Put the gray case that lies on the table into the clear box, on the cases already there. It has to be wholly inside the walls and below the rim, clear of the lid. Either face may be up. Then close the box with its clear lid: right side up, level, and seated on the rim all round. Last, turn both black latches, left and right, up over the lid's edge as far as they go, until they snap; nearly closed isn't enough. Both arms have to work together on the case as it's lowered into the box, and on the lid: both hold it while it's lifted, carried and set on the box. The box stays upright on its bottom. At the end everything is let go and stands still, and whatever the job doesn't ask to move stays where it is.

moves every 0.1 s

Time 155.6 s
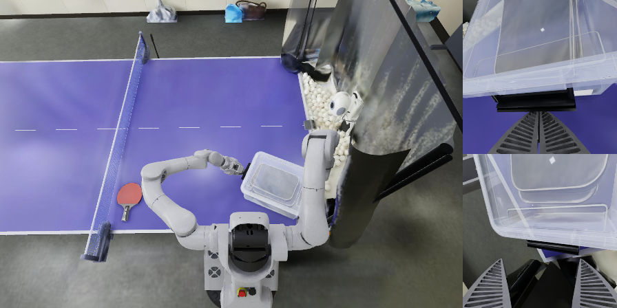C562 R617826363503587450546543578119e586687357 L517852408555583512464536414000e412731358

hold
hold
hold
R503507495502501499475 L500500501500501500500
R506515490505502498475 L501500501500503500500
R506523488506501498464 L501500500500503500500
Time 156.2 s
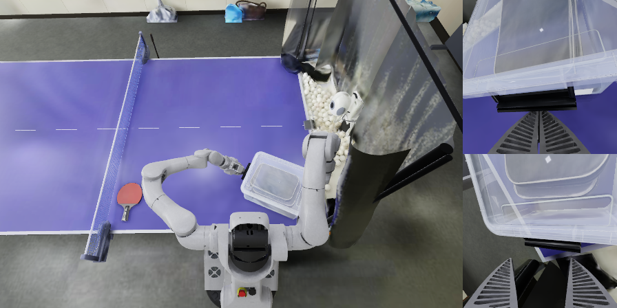C562 R620830360505588454548539579086e586687357 L517852408555583511462536415000e413731358

R504526489505500498478
R503530491505499499468
R502533493505499499481
R499528494503499501491 L501500499
R496524495
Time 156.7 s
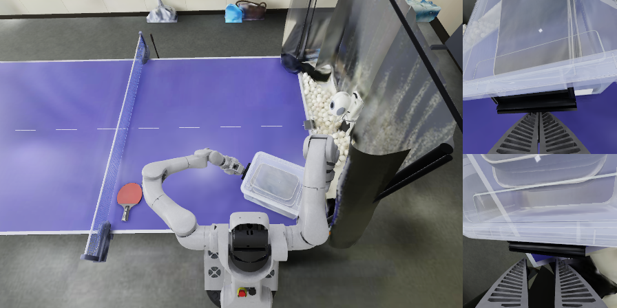C562 R623843356508591460548531582046e588690358 L517852408555583510462536415000e413731359

R494516499 L502500499
R492510502501500502500 L503500499
R491506504 L504499498
R490504504 L505498497
R490501504500500502500 L505498497
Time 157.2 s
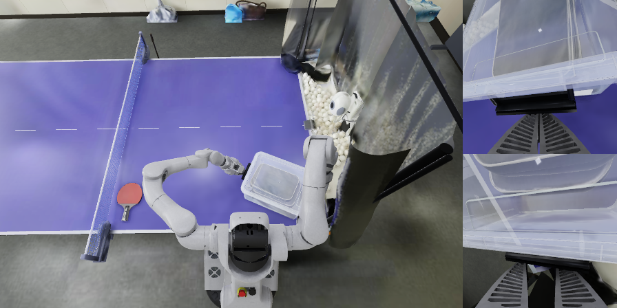C562 R621847357506592461548532582047e589692359 L518852408555583510461536415000e413731359

R492499503 L506497497
R491496504 L506496497
R490494504 L506496497
R490492505 L506496498
R490491506 L506496498
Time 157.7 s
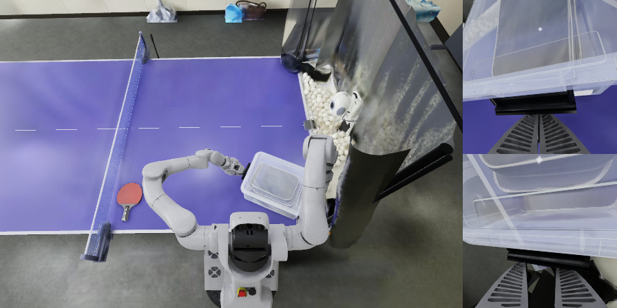C562 R620844356507591460548533581047e588691358 L518852407554583511462536415000e413731359

R491490506 L506496497
R491490507 L506496497
R491490507 L506496498
R491491506 L506496498
R492494506e492494499 L505496498
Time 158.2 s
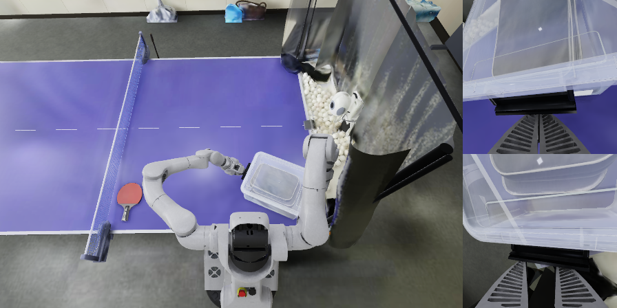C562 R619839356506591460548533581047e587687357 L518852408554583511462536415000e413731359

R493495506e493495499 L505497498
R493496505 L504497498
R493496505 L504497499
R493497505 L504497499
R493496505 L503498499
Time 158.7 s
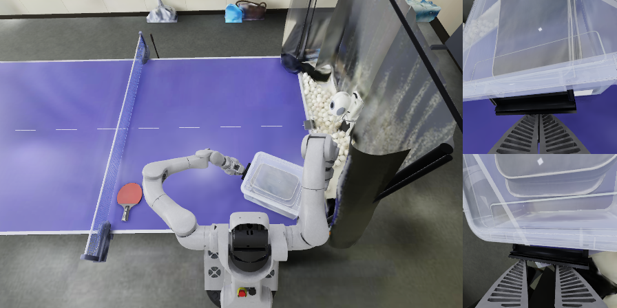C562 R619837357506591460548533581047e585686356 L518852408555583511462536415000e413731359

R493495505 L502498499
R494496504 L502498499
R495498504 L502499500
R495500504
R495500504
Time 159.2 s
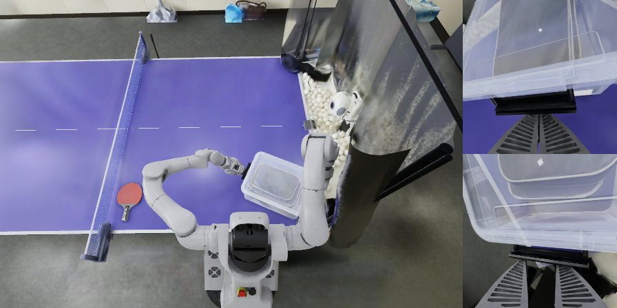C562 R618836357506591460548533582047e584685356 L518852408555583510461536415000e413731359

R496500504
R496500504
R496500503
R496501503
R497501503
R497501503
R497501502
R497501502
R497501503
R497501503
R497501502
R497501502
R497501503
R497500502 L501498500
R498500502 L501496500
R498500502 L499492501
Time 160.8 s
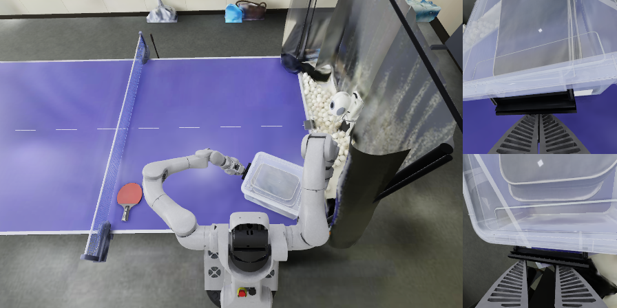C562 R618836358505592460548533582047e584684356 L518852407555583510462536415000e413731359

R499499501 L498489502
L497487503
L497486503
L495486503
R499499501 L495485503
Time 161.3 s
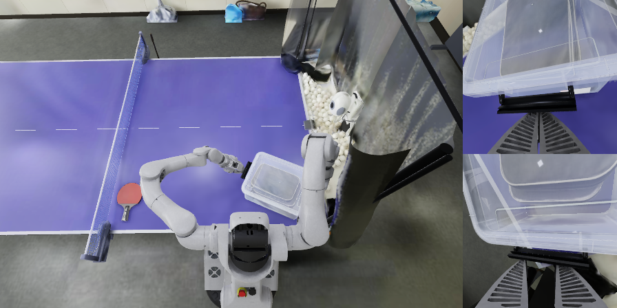C562 R618835357505592460548533582047e584684356 L517847408555583510462536415000e411728358

L495484503
L495485503
R499499501 L496486502
L495486502
R499498501 L498488502
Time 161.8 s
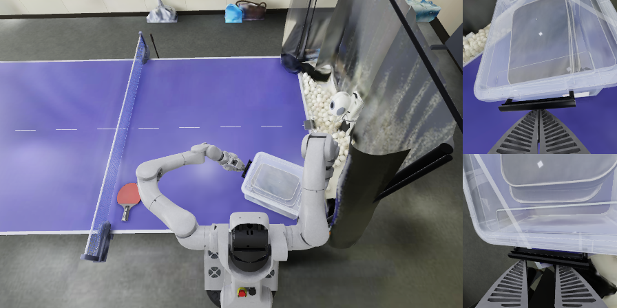C562 R617835358505592461547532582047e584684355 L517839408557582509461536415000e409725356

R499498500 L499490502
R496496501 L502493500
R494495502501500501500 L503495499e499501499
R494496502 L503496499e499503500
R494496502 L501501498
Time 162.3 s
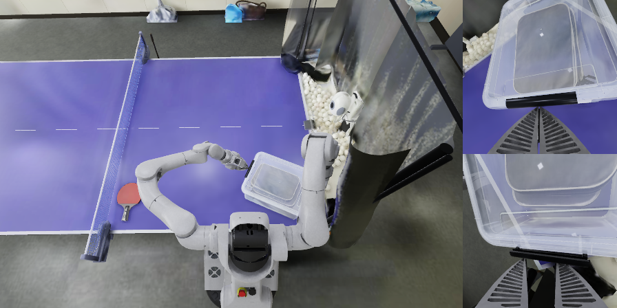C562 R616833359504592462547532582047e584682354 L520834408557582510461537416000e409723356

R495497502500501501500 L497505499
R496497502 L499504498
R497498502 L499503499
R495498503501500501500 L501503498
R494498503 L503502497
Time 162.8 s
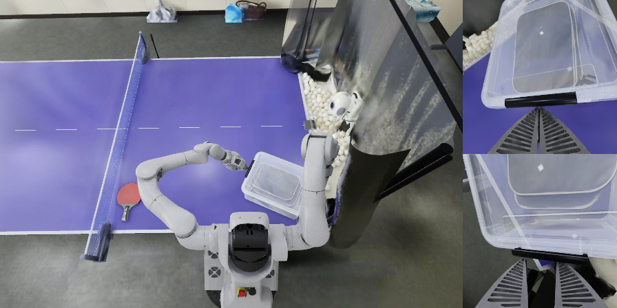C562 R614832359503592462547532582047e583681354 L520834408556582510462537415000e409723356

R493498503501500502500 L503502497
R494499503 L503501496
R494500503 L503501496
R494500503 L502501496
R494500503 L502501496
R494500502 L502501496
R494500502 L502501496
R494500503 L502501496
R494501503 L502501496
R494501503 L502501496
R494500502 L502501496
R494500502 L502501496
R494501503 L502501496
R494501503 L502501496
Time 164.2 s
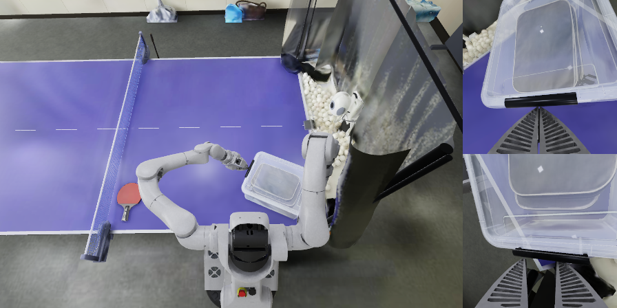C562 R614831359503592462547532582048e583680353 L520834408555583511462537415000e409723356

R503498502499499499506 L495499499499501500524
R511496501498499496506 L488496503499500500524
R511487500498500495522 L482486508500500500540
R509479496497500495520 L476478513501499501533
R502471498498501496536 L476470514501499501540
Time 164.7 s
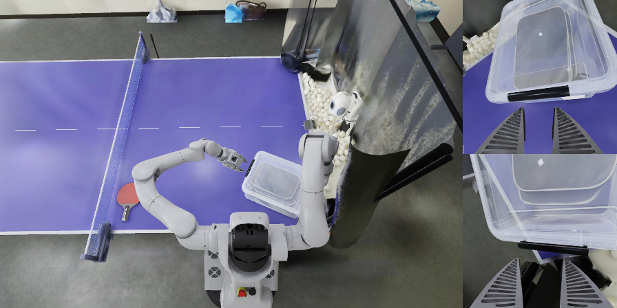C562 R616826360507591459547533582075e580678353 L515828409556582509461536415054e406721353

R498468500499501497527 L479465512500499501537
R493468503500500498538 L484463510501499501540
R488469504501500499527 L487463509501498501540e490491488
R492481503501501499515e499487489 L491478506500498501529e493497492
R499493501e504495495 L491499502499498501514
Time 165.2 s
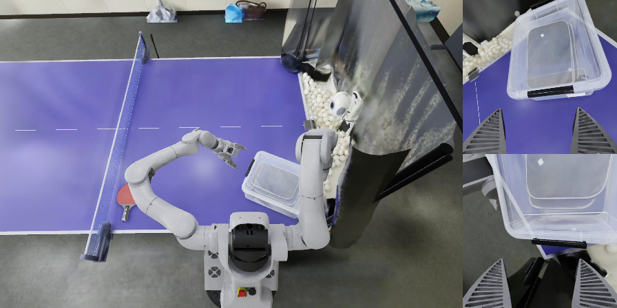C562 R612814361509591460548531582118e576671347 L511811412556582510461537416117e402715349

R503498498 L493506500
R503499499 L494505501
R503499499 L495505501
R503499498 L495504501
R502500499 L496503502
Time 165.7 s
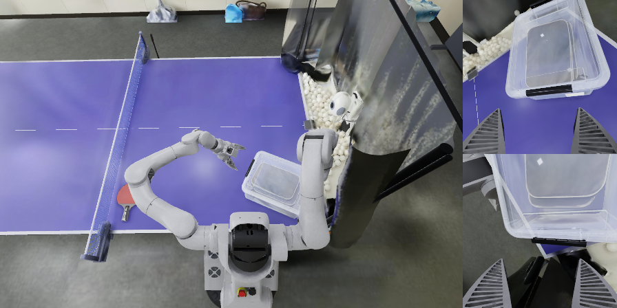C562 R612813361509591460549531582118e576671347 L510812412556582510461537415119e402716349

L497503502
L498502501
L498501501
hold
hold
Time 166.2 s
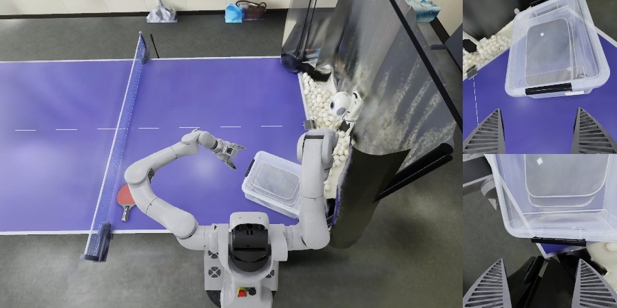C562 R613813361509591460549531581118e576671347 L510813412556582510461536415119e402716349

hold
hold
hold
hold
hold
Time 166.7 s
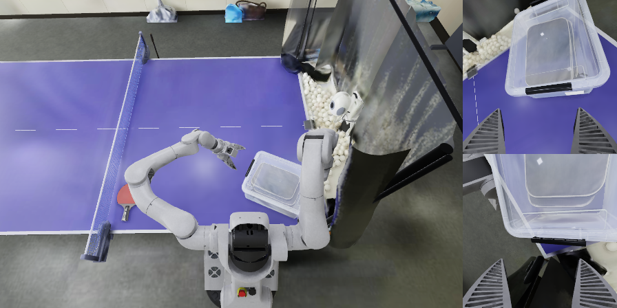C562 R613813361509591460549531581118e576671347 L509813412556582510462536415119e402716349

hold
hold
hold
hold
hold
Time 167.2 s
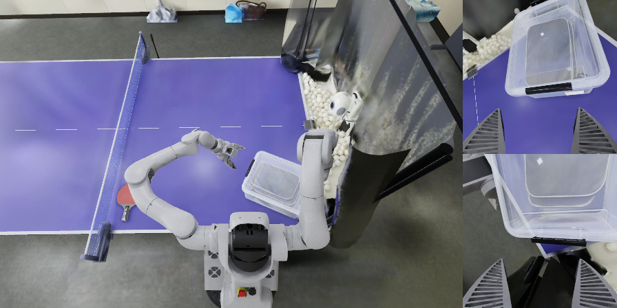C562 R613813361509591460549531581118e576671347 L509813412556582510462536415119e402716349

done
